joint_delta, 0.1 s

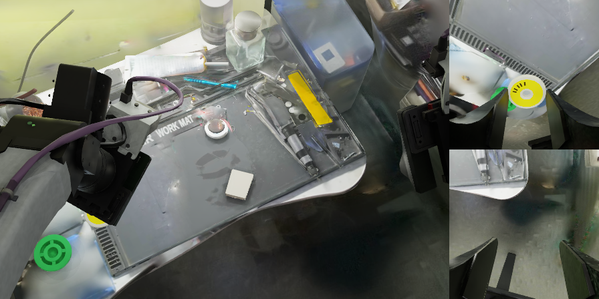R joints -7 71 63 -50 -12 -18, 285 -259 174, 55 15 -83, 26 -97 0, 75. L joints -14 94 68 -52 3 22, 296 181 85, 19 -11 -98, -58 -81 -2, 45. Camera 53 35 806, 39 -4 -92, -11 -99 0

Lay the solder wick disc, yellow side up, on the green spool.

R500500500500500500501 L560419459452546625489
